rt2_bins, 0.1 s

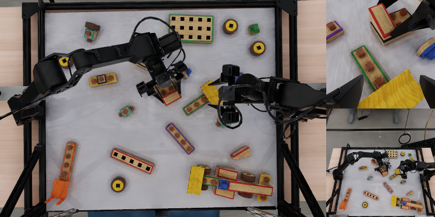R 47 -171 84, 3 68 -73, 100 -2 3, 61. L 48 -36 35, -75 -41 -52, 47 -88 1, 63. Camera 0 -11 858, 0 0 -100, -1 -100 0

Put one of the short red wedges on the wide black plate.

0 128 128 128 128 128 128 57 128 128 129 124 133 128 184
